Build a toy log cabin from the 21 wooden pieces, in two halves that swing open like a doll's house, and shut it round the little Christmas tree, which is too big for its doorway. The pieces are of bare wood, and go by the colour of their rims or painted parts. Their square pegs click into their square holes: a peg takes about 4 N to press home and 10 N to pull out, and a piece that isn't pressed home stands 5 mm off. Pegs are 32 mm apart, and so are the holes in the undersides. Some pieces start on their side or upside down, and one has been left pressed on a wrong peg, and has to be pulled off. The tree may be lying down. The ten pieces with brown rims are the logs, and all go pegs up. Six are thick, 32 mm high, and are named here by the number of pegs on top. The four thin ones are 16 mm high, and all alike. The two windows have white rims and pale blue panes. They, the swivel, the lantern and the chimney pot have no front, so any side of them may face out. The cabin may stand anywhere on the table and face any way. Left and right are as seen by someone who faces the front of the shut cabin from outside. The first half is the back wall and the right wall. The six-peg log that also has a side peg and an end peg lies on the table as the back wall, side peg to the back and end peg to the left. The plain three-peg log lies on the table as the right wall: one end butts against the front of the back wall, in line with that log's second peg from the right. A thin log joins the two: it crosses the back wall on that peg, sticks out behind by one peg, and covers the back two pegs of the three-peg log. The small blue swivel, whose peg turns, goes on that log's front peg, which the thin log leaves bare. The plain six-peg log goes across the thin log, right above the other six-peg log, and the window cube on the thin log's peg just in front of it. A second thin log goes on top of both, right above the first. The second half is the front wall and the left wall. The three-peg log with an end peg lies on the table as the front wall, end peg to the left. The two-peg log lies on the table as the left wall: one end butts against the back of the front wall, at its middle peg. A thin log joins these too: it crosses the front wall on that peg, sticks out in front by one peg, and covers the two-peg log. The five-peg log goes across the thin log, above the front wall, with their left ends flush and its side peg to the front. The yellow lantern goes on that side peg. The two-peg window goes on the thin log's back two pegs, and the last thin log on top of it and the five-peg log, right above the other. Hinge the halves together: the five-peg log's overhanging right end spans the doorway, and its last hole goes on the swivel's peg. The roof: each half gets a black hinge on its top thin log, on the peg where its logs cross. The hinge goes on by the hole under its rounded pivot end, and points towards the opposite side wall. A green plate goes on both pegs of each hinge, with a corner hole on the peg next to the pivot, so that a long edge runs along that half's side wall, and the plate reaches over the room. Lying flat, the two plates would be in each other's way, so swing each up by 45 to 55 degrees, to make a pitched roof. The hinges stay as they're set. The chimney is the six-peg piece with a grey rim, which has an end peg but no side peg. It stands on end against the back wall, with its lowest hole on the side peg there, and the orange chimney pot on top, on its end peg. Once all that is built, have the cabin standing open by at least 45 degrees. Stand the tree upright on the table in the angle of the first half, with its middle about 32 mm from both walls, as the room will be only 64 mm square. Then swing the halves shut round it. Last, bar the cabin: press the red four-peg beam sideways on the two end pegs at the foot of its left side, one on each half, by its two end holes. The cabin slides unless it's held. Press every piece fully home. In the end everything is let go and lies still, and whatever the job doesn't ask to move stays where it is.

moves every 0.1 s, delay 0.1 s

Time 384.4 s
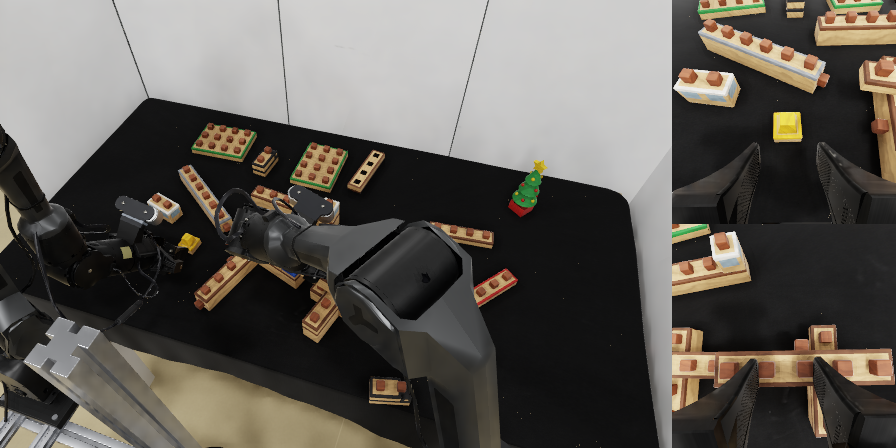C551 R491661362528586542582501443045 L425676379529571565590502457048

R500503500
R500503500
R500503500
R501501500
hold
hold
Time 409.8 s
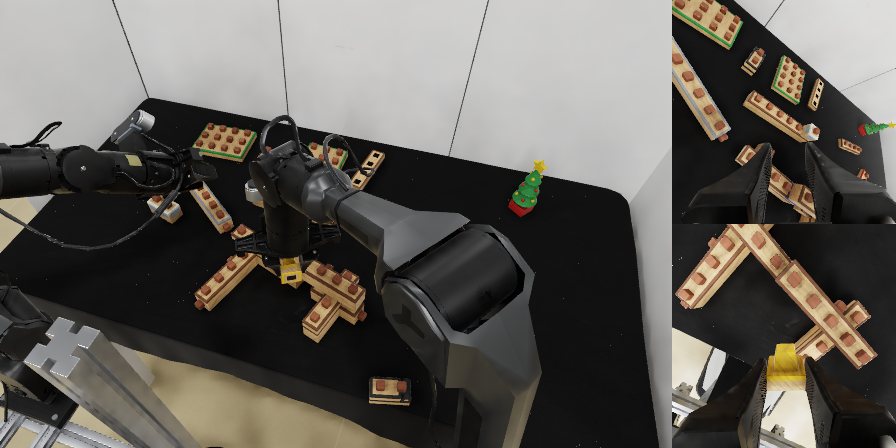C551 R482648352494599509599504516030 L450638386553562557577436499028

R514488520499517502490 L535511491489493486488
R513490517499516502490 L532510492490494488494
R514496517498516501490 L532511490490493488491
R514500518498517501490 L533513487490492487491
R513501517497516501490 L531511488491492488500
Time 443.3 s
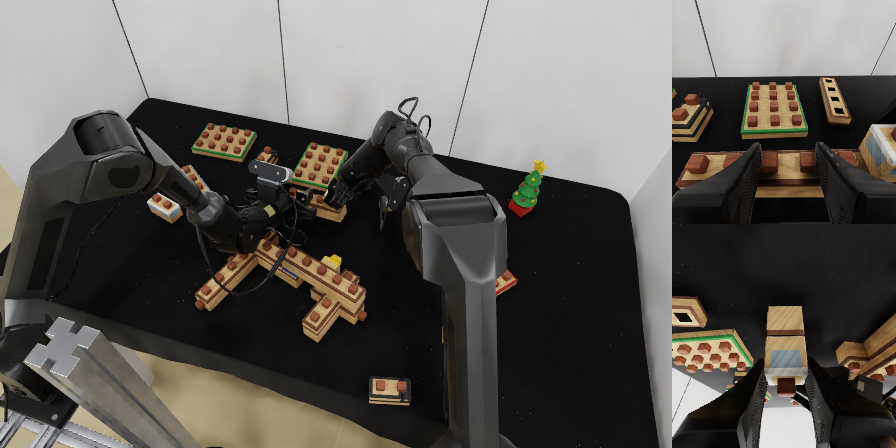C551 R500667402456587524456502410031 L483671411540539583591495459045

R490472506506501504490 L477565475484505521490
R490472506506501504490 L477565475484506521490
R490472506506501504490 L477565474484506521490
R490473506506501504490 L477566474484505521490
R490472507506501504490 L477565475484505522490
R490472507506501504490 L477565475484506522490
R490472507506501504490 L477566475484506522490
R490472507506501504490 L477566475484505522490
R490472507506501504490 L477565475484505522490
R500500500500500500490 L500500500500500500490
hold
R499497501 L497508498
L495513496496500504490
R499504499 L494515495496500505490
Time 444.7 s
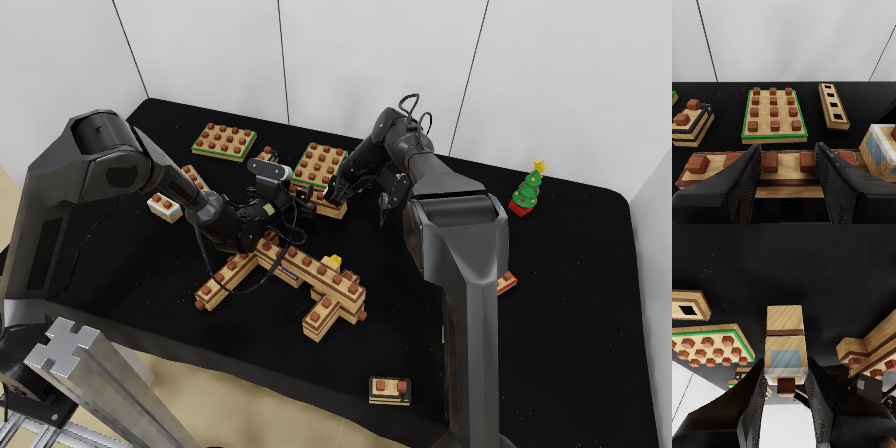C551 R500664403456586525457504410031 L483669412540537584591494459045

R499505499 L493515495496501505490
R499506499 L493515495495501505490
R500506499 L493516495495501506490
R501506500 L495516496496501506490
R501506500 L495515496496501505490
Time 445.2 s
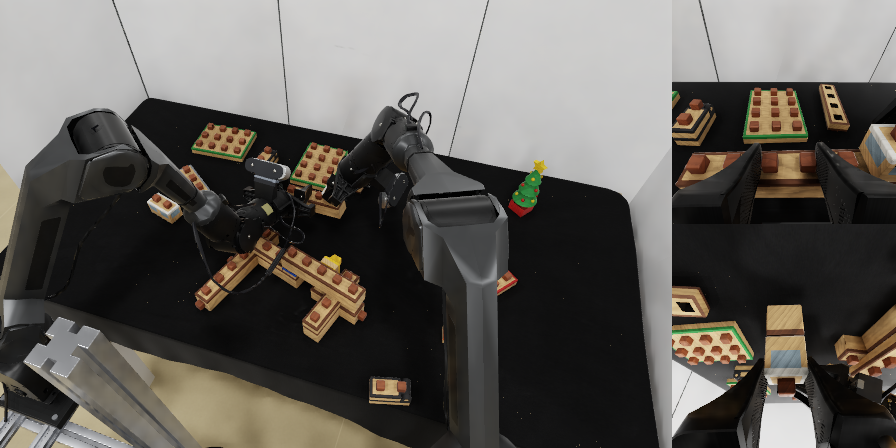C551 R499664403455586525457503410031 L482668411540537584591494459045

R501505501 L496515496496501505490
R500512500 L494519495494501507490
R500518499498500500490 L493522494493501510490
R499523498 L492524493492501512490
R499525497497499499490 L492524493492501512490
R500521498 L493521494493502511490
R501520498499499498490 L494518495493502510490
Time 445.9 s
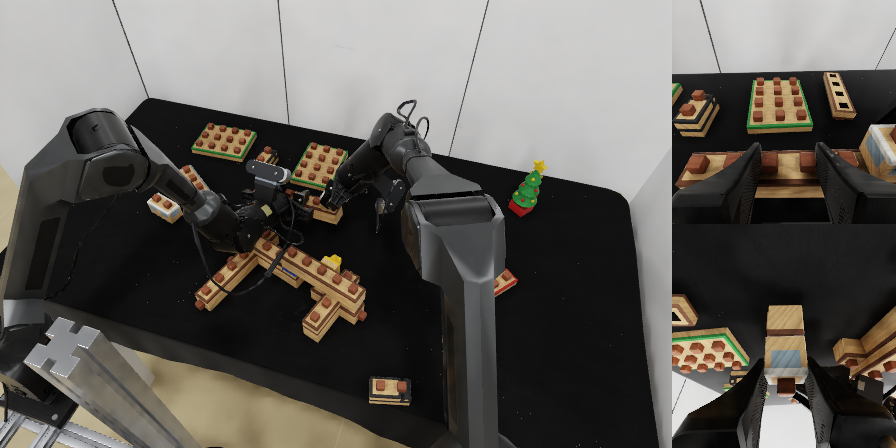C551 R498668402454586522456499410031 L481672410537543582591498460045

R502519498499499497490 L494517495494502509490
R503521499499499497490 L494517495494502509490
R503521499500499496490 L495517495494502509490
R503520500500498496490 L495516495494502509490
R504520500500498496490 L496516496495502508490
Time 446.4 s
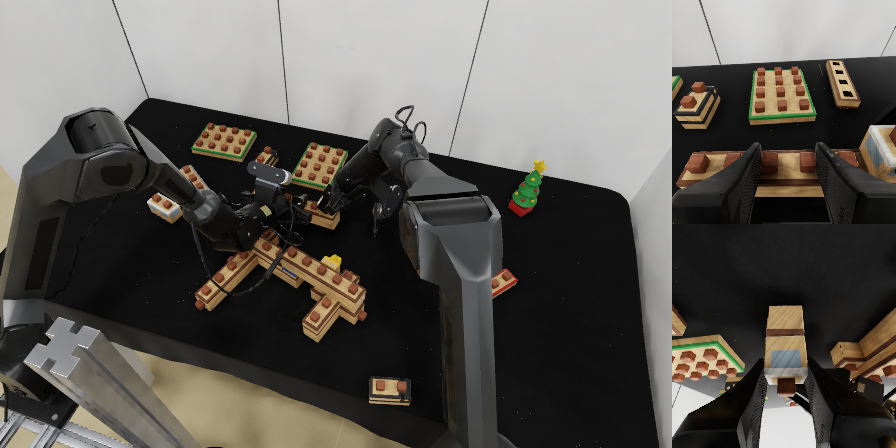C551 R497670401453586521456498410031 L480674410536547580591501459045

R505521500500499496490 L497518496496502507490
R505520501500499496490 L497517496496501506490
R506519501500499496490 L497516496496501505490
R506519500500499496490 L497516497496501505490
R506519500500499496490 L497516497496501505490
R506519500500499496490 L497516497496501505490
R506519500500499496490 L497516497496501505490
R506518500500499496490 L497516496496501505490
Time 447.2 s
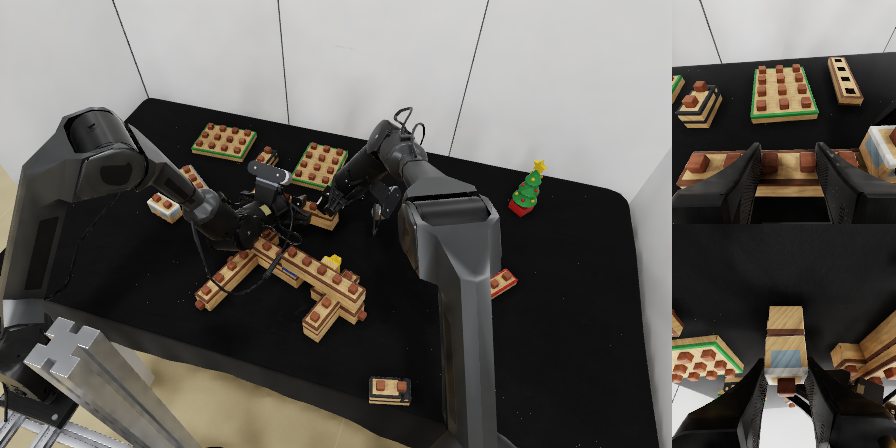C551 R496671401453586521456498410031 L479674410535548581591503459045

R506516499500499497490 L498515496496501504490
R506514499500499497490 L498513495496501503490
R506511499500499497490 L498511495496501502490
R505509499 L498510495496500501490
R505508499 L498510495496500501490
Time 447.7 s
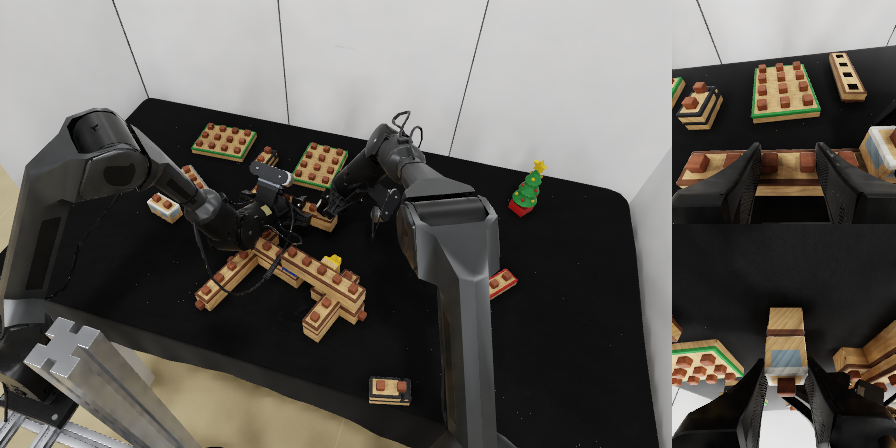C551 R496673401453586522456499410031 L479675410534549581591506458045

R505507499 L498510495496500501490
R505507499 L498509495496500501490
R504506499 L499509495496500500490
R504505499 L499509495495500500490
R504505499 L498509495495500500490
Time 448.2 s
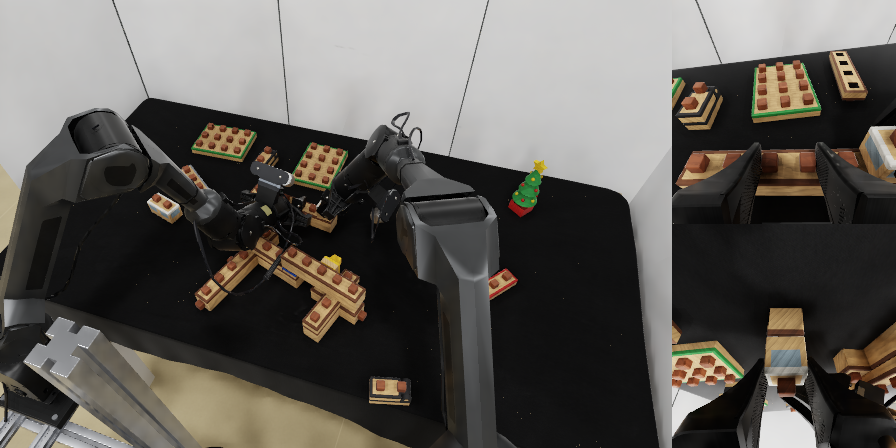C551 R496673401454586522456499410031 L479675410534549580590507458045

R504505499 L498509495496500500515
R504505499 L499508495496500500515
R504505499 L499509495496500500513
R504504499 L500503496
R504504499 L501503496
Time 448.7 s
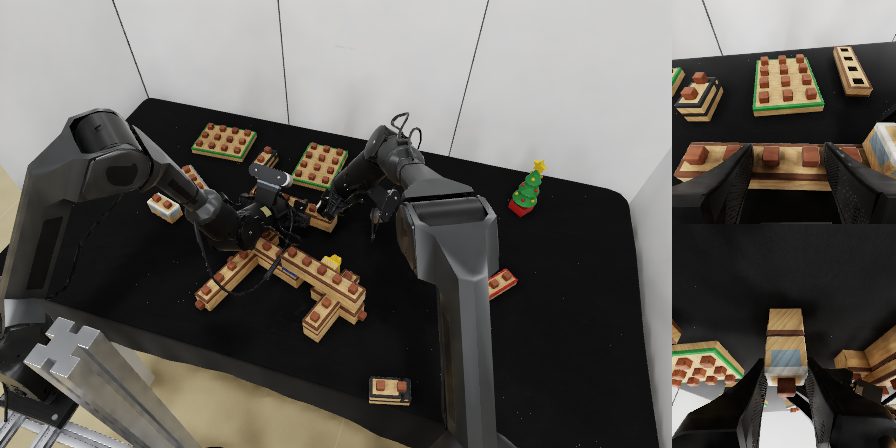C551 R496673401454586522456499410031 L478677410533551580592503460059

R504504499 L501503495
R504504499 L501503496
R504504499 L498497487
R504504499 L494491479
R504504499 L489473472
R504504499 L486454469501501502500
R504504499 L485436473503501499500
R504503498 L489417483506499494500
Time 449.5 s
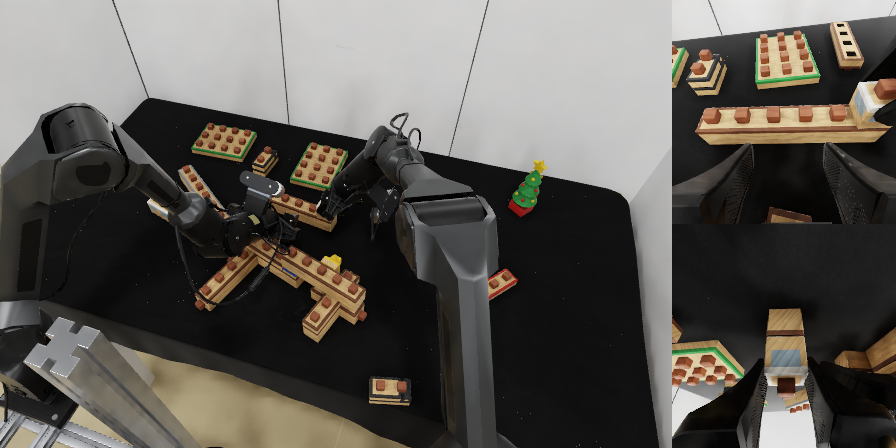C551 R496673402454586522456500410031 L473672398531560574590506458059

R504503498 L502423486502500487500
R504503498 L513435486498501483500
R503503498 L523449487494502479500
R502503498 L528454489492503478500
R502503498 L532455492491502477500
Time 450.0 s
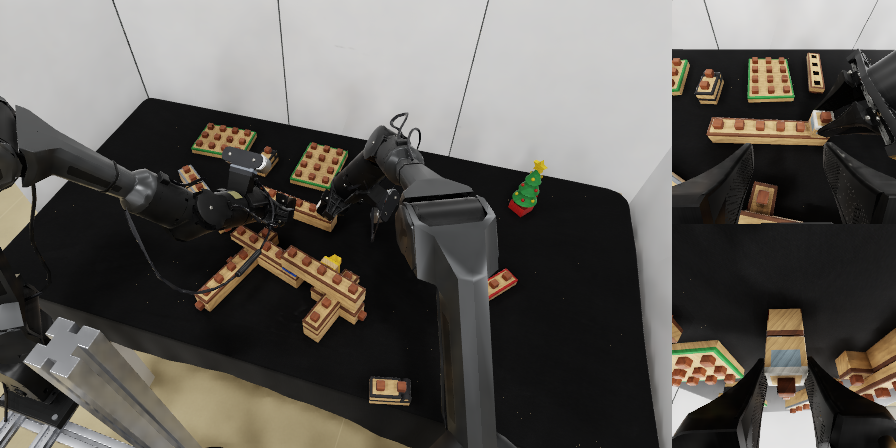C551 R496673402454586522457500410031 L477655390543562566589485456059

R502503498 L533455494491501477500
R502503497 L532456496490501478500
R502503497 L530457497489500479500
R502503498 L529458496488501480500
R502503498 L527458496487500482500
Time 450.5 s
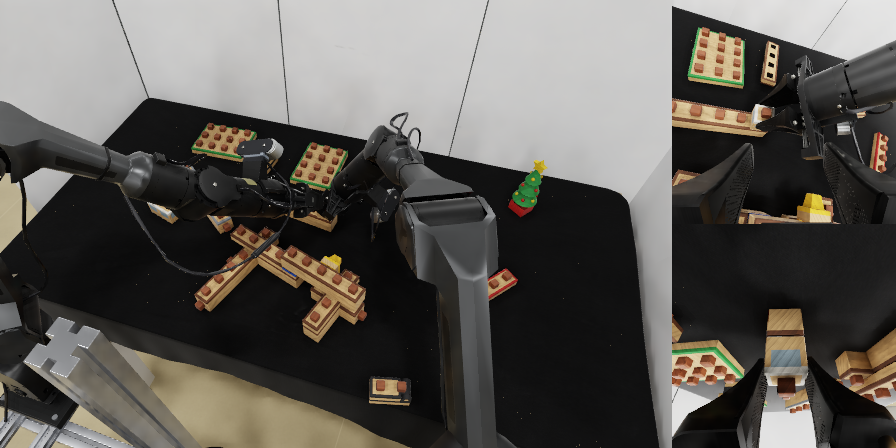C551 R496673402454586522457500410031 L491648383562564546579451463059

R502502497 L524459496486499484500
R502502498 L522462497486499484500
R502503498 L513467502492498488500
R502502498 L505473506499498492500
R502502498 L501477510504497495500
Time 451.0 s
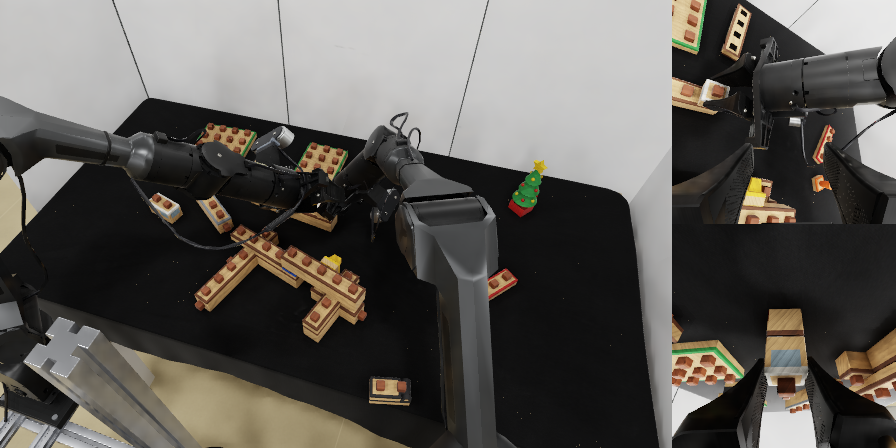C551 R496673402454586522457500410031 L498643379570564532571435474059

R502502498 L500478511506496496500
R502502499 L500478512506496496500
R502502499 L499478512506496496500
R502502499 L499480512506496497500
R502502499 L499485509505497498500
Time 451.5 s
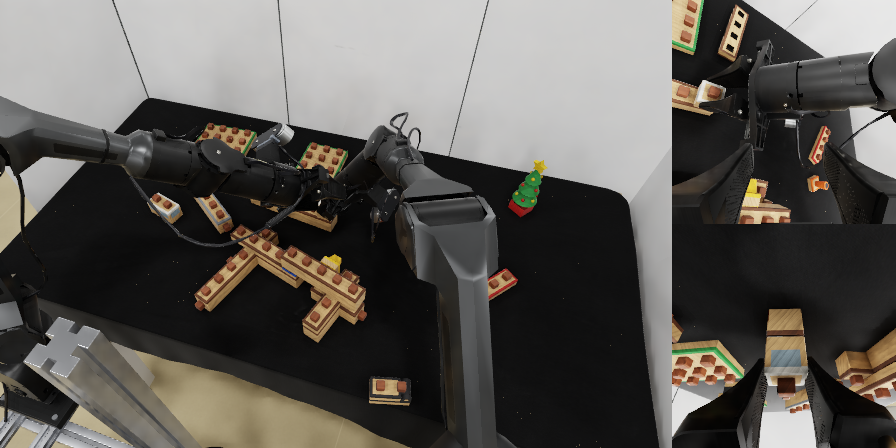C551 R496673402454586522457500410031 L498640380571561534570434474059

R502502499 L499491505503498499500
R501501499 L499496502
R502501499
R502502499
R501502499
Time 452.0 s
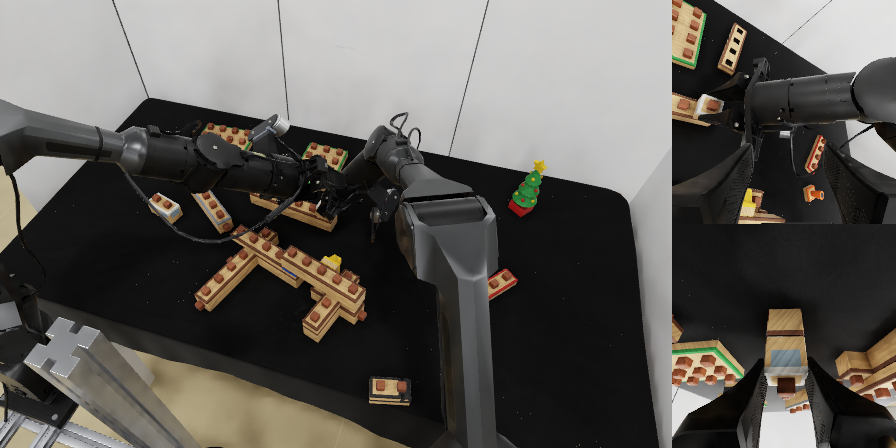C551 R496673402454586522457500410031 L498638382571559537570433474059

R501501499
R502501499 L504491497499502498493
R502501499 L509481495499504495493
R501501499 L511474492499506494500
R501501499 L512471488498508495500
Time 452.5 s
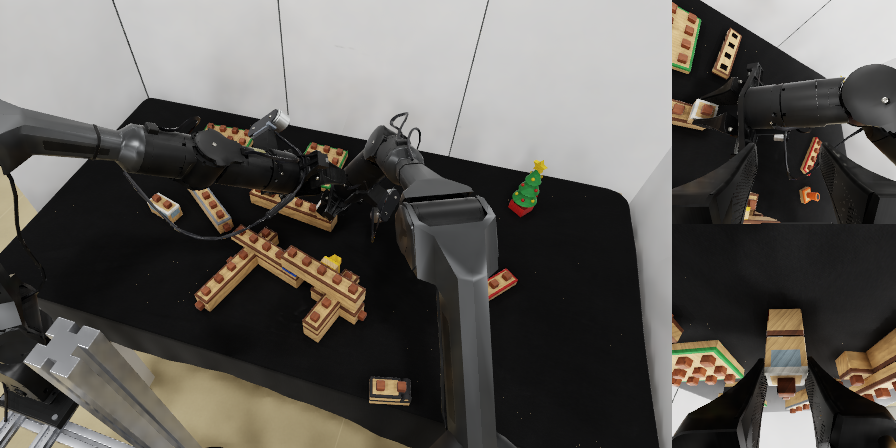C551 R496673402454586522457500410031 L500632382575555536565430471053

R501501499 L508474488497507497500
L505477490495505499500
L500482495493502502500
R501502499 L497485501492499503500
R501501499 L493489509488493505500
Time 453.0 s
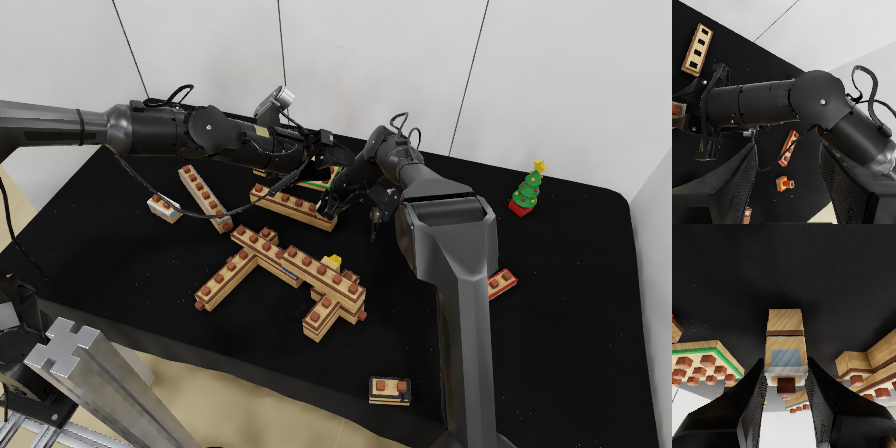C551 R496674402454586522457500410031 L502622380577556530563427474053

L491492516485489505500
R501501499 L490496520483486505500
L489501522482485505500
L490507521481484505500
L490510520480484505500
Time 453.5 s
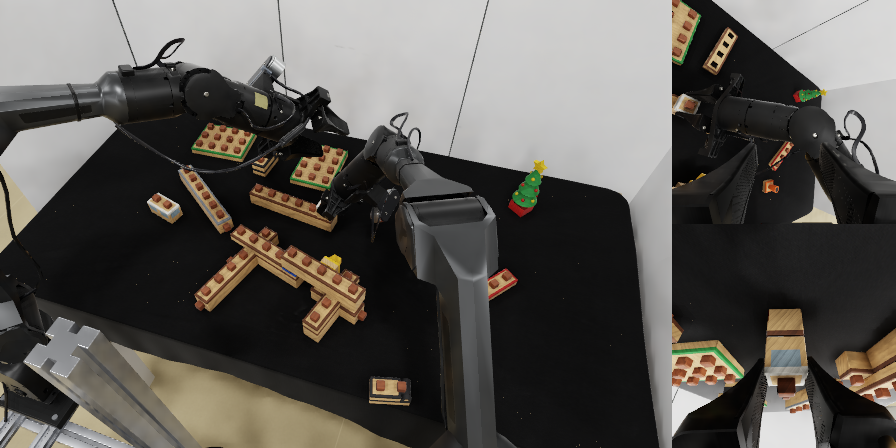C551 R496674402454586522457500410031 L499617389570564532567426500053

L490510519480484505500
L489510518480484504500
L489511516480484504500
L489511515481485503500
L489511514480485503500
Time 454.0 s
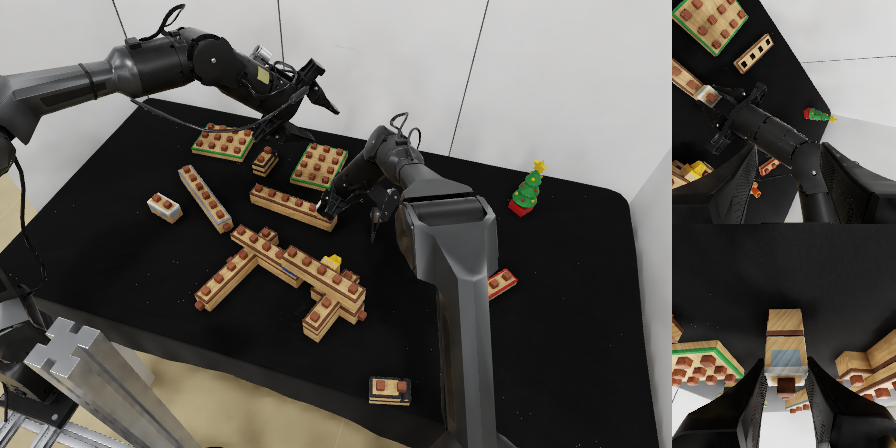C551 R496674402454586522457500410031 L495617397561573530565432534053

L489511513480485503500
L489511512480484503500
L489511511479484503500
L488512510479484503500
L487513509479484503500
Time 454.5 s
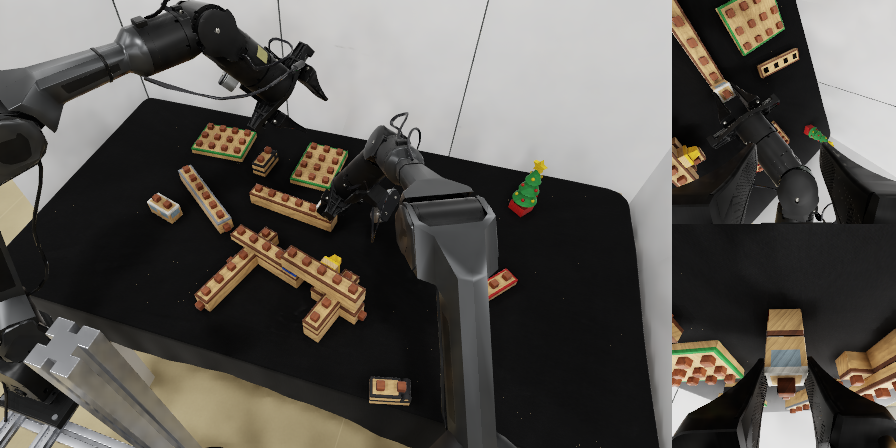C551 R496674402454586522457500410031 L490617404553581526554444563053

L488519508479485504500
L489524508478486504500
L491536506478488507500
L492545505479490508500
L495540501483493507500
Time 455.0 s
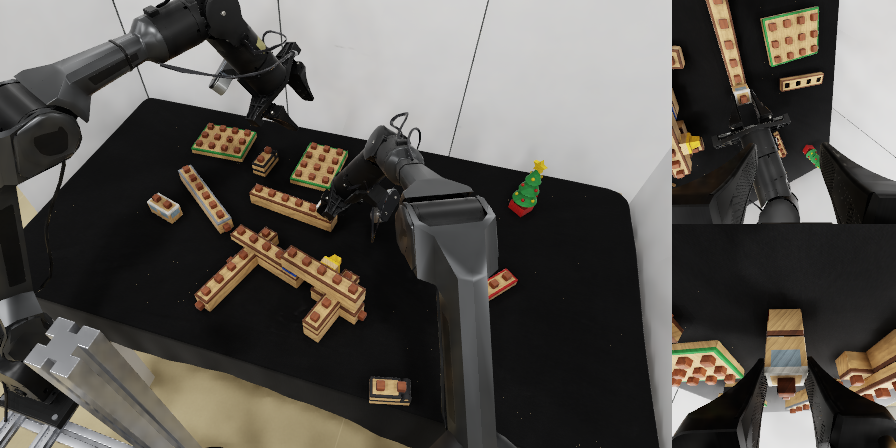C551 R496674402454586522457500410031 L484627410543589514541467585053

L497541499486496507500
L499543497487499507500
L499548497487500508500
L500537495490501506500
L499538494490501506500
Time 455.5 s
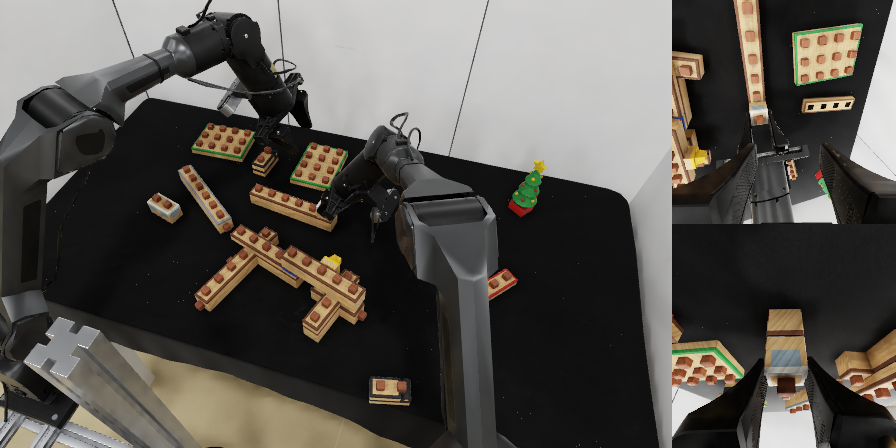C551 R496674402454586522457500410031 L484641411535593505541480589053

L498541493490502506500
L498547492490503507500
L498537492491502506500
L498538490491503505500
L497538490492503505500
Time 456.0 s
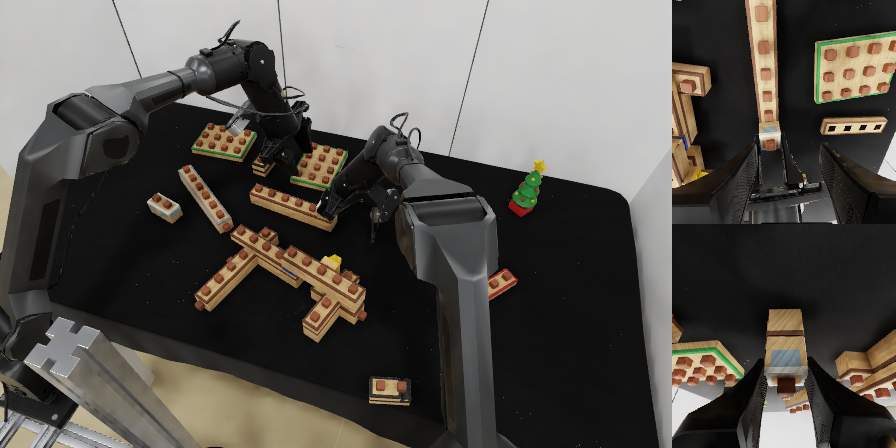C551 R496674402454586522457500410031 L483655411529596497544490589053

L497538489492503505500
L497536489492502505500
L498530491493501504500
L500525492494501503500
L501522492495501502500
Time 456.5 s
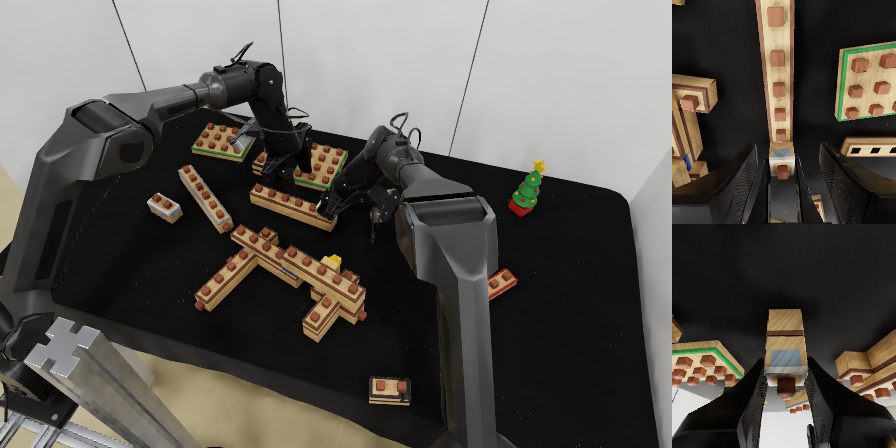C551 R496674402454586522457500410031 L482664409524597491546497589053

L502520493496501501500
L502518494497501500500
L502518493497501501500
L502518492496501501500
L502519491496500501500
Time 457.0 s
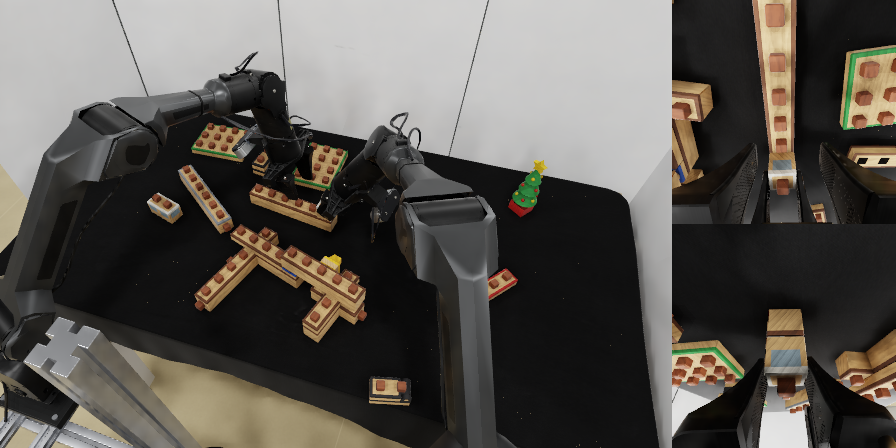C551 R496674402454586522457500410031 L483668409523597491546498589053

L502516491496501501500
L501513491496501501500
L501511491496501501500
L502509491496501501500
L502509491496501501500
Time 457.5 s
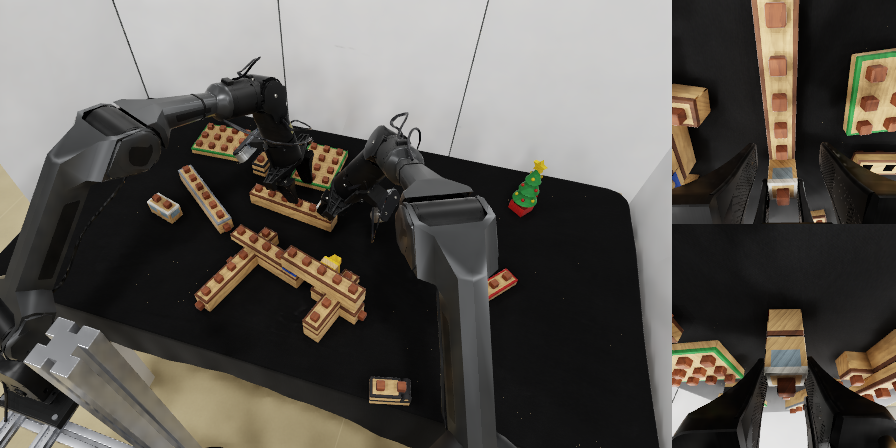C551 R496674402454586522457500410031 L483670409523597490546498589053

L502509491496501501500
L502506492
L502503494
L500502496
L499501498
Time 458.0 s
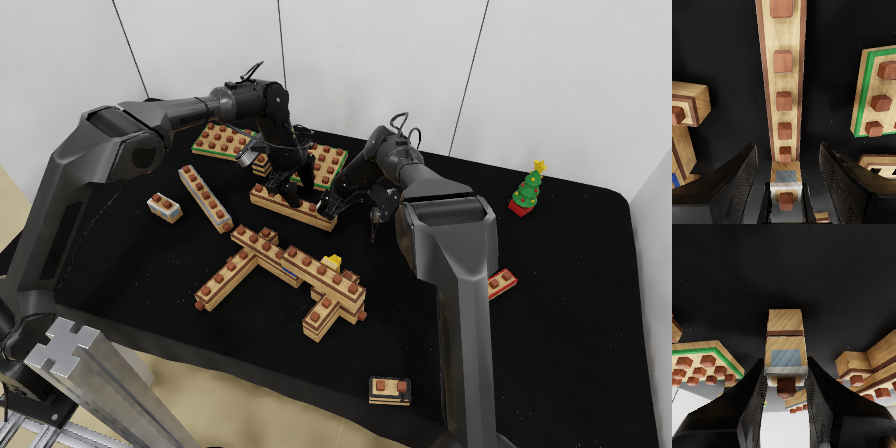C551 R496674402454586522457500410031 L484672408523597488546500589053

L499501498
L498501499
L499501499
hold
hold
hold
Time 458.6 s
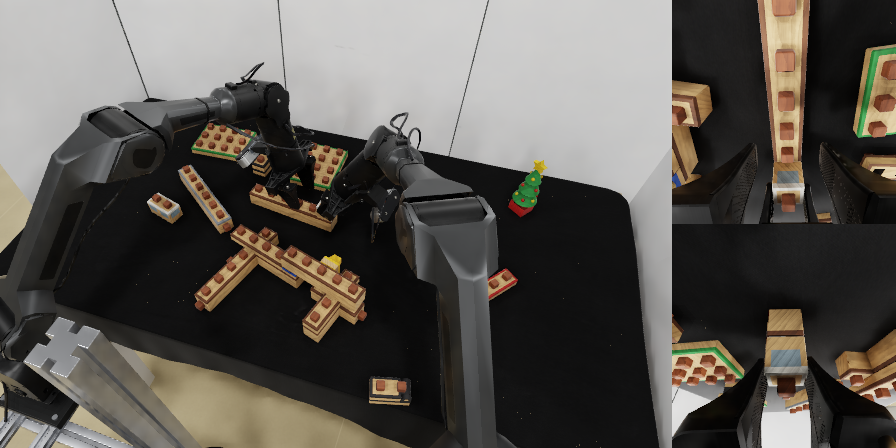C551 R496674402454586522457500410031 L483673407522597487546501589053

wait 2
L502508499500499500500
L503514499
L505517499500498499500
L506515500
L506512502502498498500
L506509502
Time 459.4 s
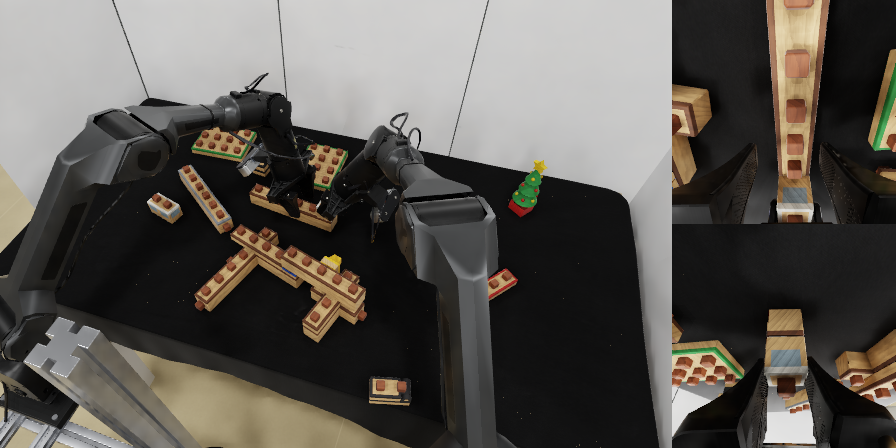C551 R496674402454586522457500410031 L483678405521597485546503589053

L506509502
L506509502
L505508502
L504507502
L504506502
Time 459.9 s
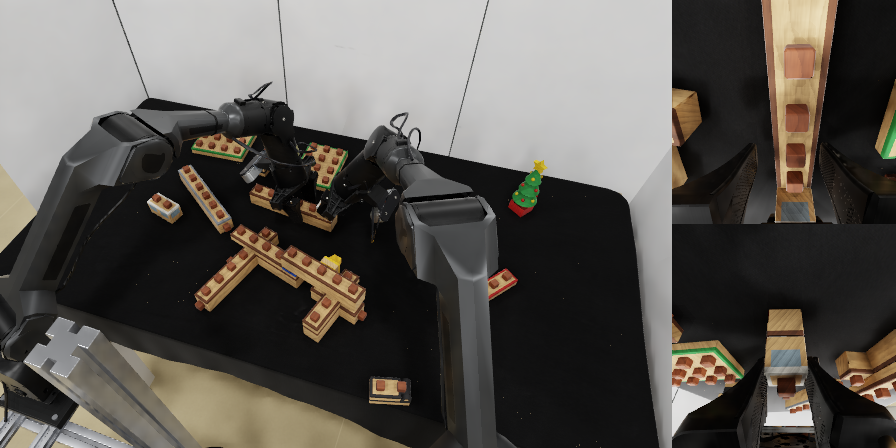C551 R496674402454586522457500410031 L484682405522597486545503589053

L504504502
L504502502
L503501503501500499460
L503500503501500499460
L502500502501500499462
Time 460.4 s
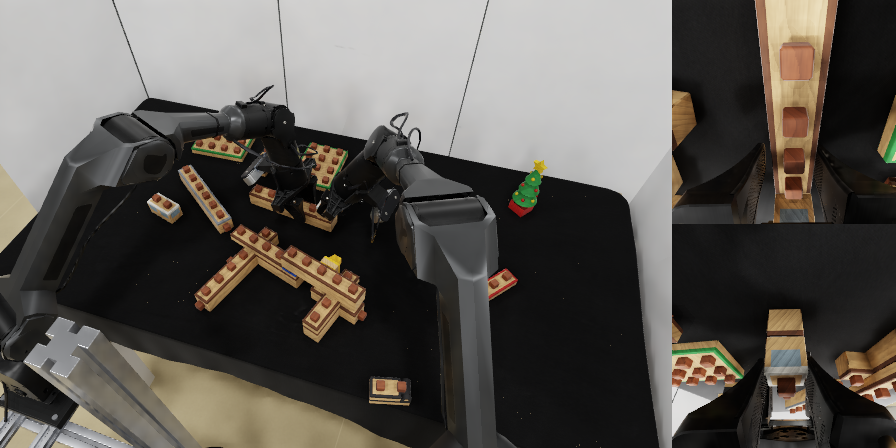C551 R496674402454586522457500410031 L485682406523597488545501589031

L501500500500500500470
L501500500500500500470
L501500500500500500470
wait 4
R500493502501500501490 L494513496498501504490
R499484505502501502490 L487526491496502507490
R498478506503501502490 L483533489495502509490
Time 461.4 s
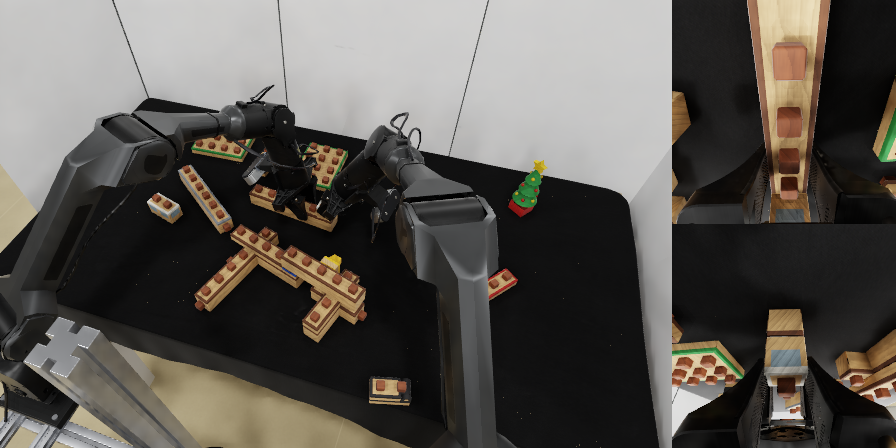C551 R497674402454586522457500410031 L485682406523597487545501589031

R496467511506502504490 L480543487494502510490
R494455516509503505490 L477554484493502511490
R494445517510503506490 L480553486494502509490
R493434518511503506490 L483553487495502508490
R495435515509502505490 L483551487495502508490
R496435511508502504490 L482551487495501508490
R494435512509502505490 L480551487495501509490
R493436513510501506490 L479551488494501509490
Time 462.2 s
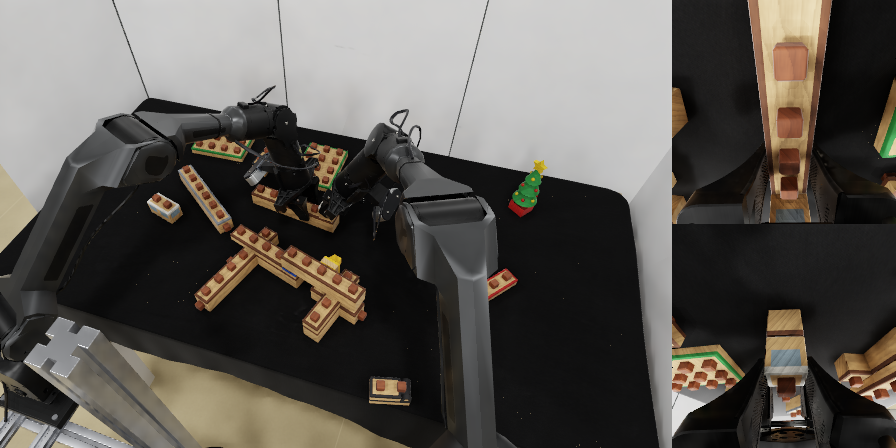C551 R498673401457588520456498410031 L487682405524596488546500589031

R492436513511501506490 L478551489494501509490
R491436514512501506490 L477551489494501509490
R492442511510501506490 L481539492496500507490
R493448509508500505490 L484529494497500506490
R493453507507500504490 L486523496497499505490
R492454508508500504490 L485524497497500506490
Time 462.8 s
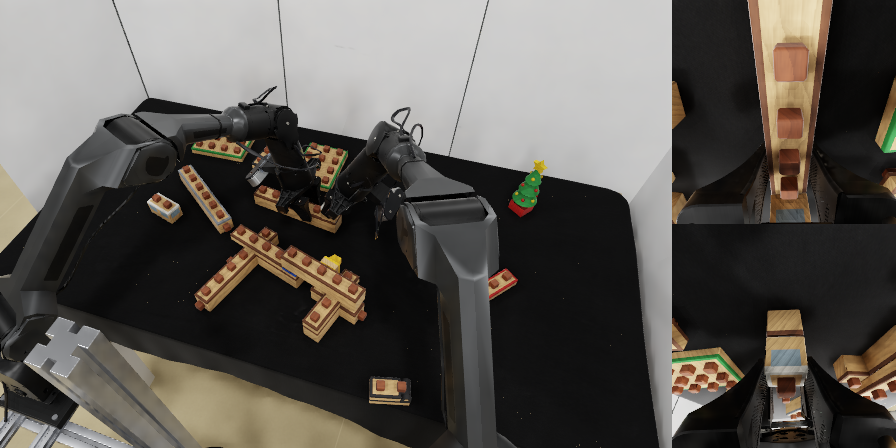C551 R499673401457588518456498410031 L488682405525596487545500589031

R491457508507500504490 L485520498498500505490
R491460507506500504490 L485517499498500505490
R491462506506500504490 L486514500499500505490
R491464506506500504490 L486512501499500505490
R491465506506500504490 L487510502500499504490
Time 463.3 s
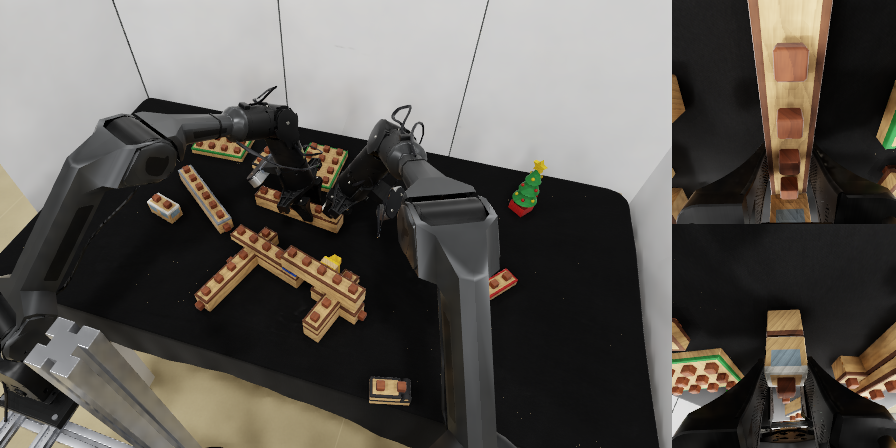C551 R500673400458589518457497410031 L488682404526596487545500589031

R491467505505500504490 L488507503500499504490
R491468505505500504490 L489505504500500503490
R491470505505500504490 L489503504501500503490
R491471505505500504490 L489502506501500503490
R490470505505500504490 L489502506501499503490
R490470505505500504490 L489502506501500503490
R490471505505500503490 L489503505501500503490
R490471505505500503490 L489503506501500503490
R490471505505500504490 L489503506501500503490
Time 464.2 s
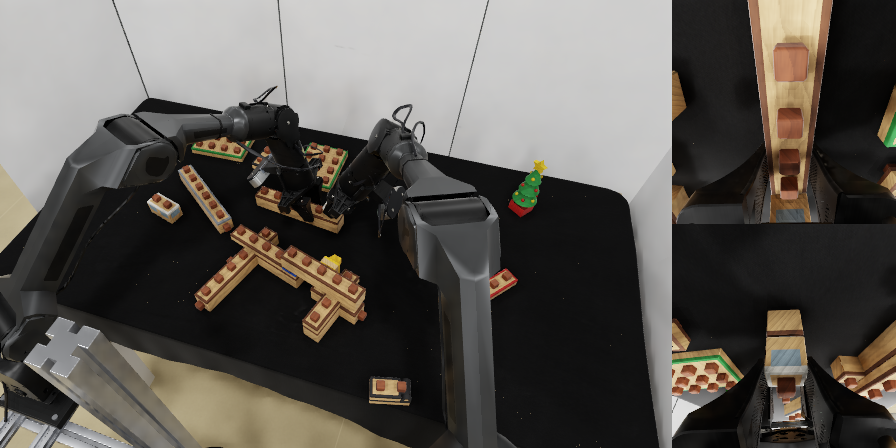C551 R500672400458589518457497410031 L489681404526596486545501589031

R490473505505500504490 L489504506501500503490
R491477505504500503490 L489506505501499503490
R492482505503500503490 L488510504501499504490
R492485504503500503490 L487513504500499504490
R492489503502500502490 L487515503500500504490
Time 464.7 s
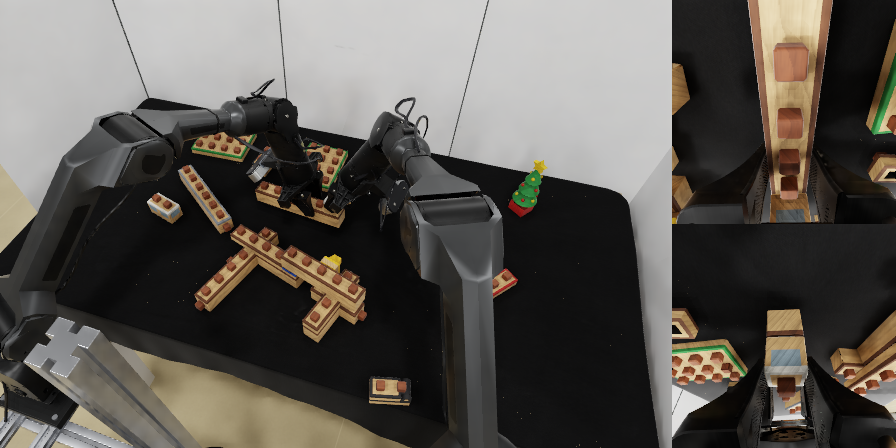C551 R500668401457588519457499410031 L489678405527595488544499590031

R493491503502500502490 L487516502500500505490
R493492502 L487518502500500505490
R494494501 L487519501499500505490
R494495501 L488519501499500505490
R494496501 L488519501499500505490
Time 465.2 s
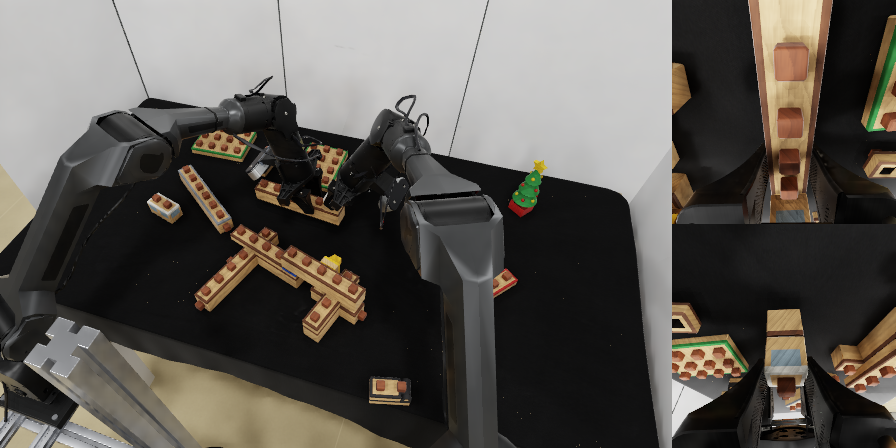C551 R500667401457588519457499410031 L489677405527595488544499590031

R495496501 L488520501500500505490
R496497501 L489520501500500505490
R496498501 L489520501500500505490
R497498501 L489521501500500505490
R497498501 L489521501500500505490
R497499500 L489521501500500505490
R497499500 L490521500500500505490
R498500500 L490521500500500505490
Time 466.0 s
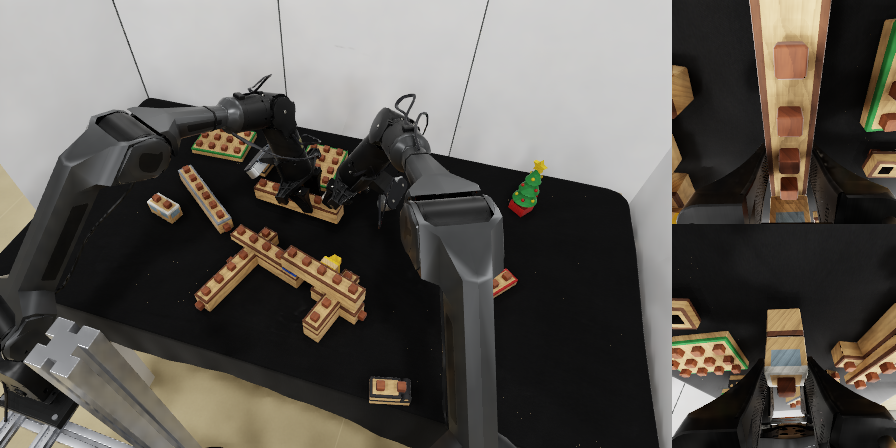C551 R499666401457588520457499410031 L488676406527595488545499589031

L490521500500500504490
R500496503502500501490 L488529498499500506490
R500493506504501501490 L485537497498501507490
R502490509506501501490 L483543495497501508490
R503487512508501502490 L481550493497501509490
R504484514509502502490 L479556491496501510490
R505482515510502502490 L478560490495501511490
R505480515509502502490 L478559489495501511490
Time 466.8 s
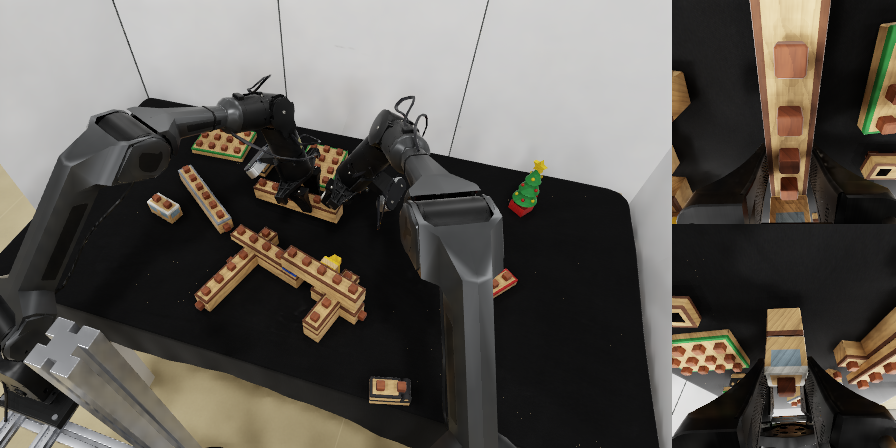C551 R499667402456587522456501410031 L488677407528595489545497589031

R505477516510502502490 L476561487494501512490
R505473517510502502490 L474563486494501512490
R506471518511502502490 L473564485493502513490
R506470518511503503490 L472566483493502513490
R506470517511502502490 L472563483493501513490
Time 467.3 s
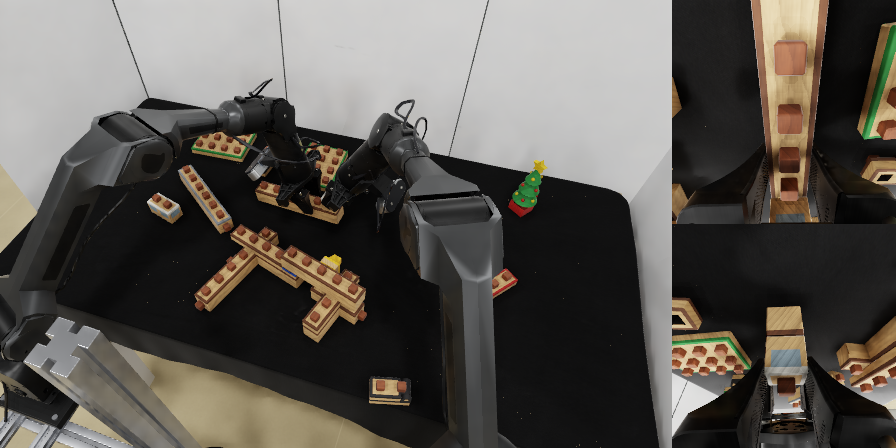C551 R499668403455586523456502410031 L488679407528595490545497589031

R507469517511503502490 L472561484493501513490
R507467519512503502490 L472561483493501513490
R508465521513503502490 L472560483493502513490
R508463523514504503490 L472559483493502513490
R508463523514504503490 L472559483493502513490
